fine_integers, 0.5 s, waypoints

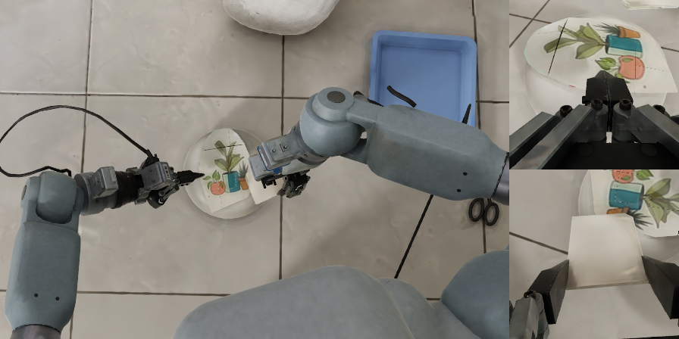R 317 -92 146, -1 28 -96, 100 8 1, 63. L 370 38 97, -1 -85 -53, -100 0 0, 0. Camera 96 12 1440, 19 -6 -98, -29 -96 0
31727,-9233,14614,-19772,-21522,-2951,6289,36981,3814,9668,16041,-16056,8855,0

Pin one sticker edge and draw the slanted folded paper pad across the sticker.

36051,-4261,14551,-19438,-22322,-2318,2202,36977,3827,9659,16052,-16047,8856,0
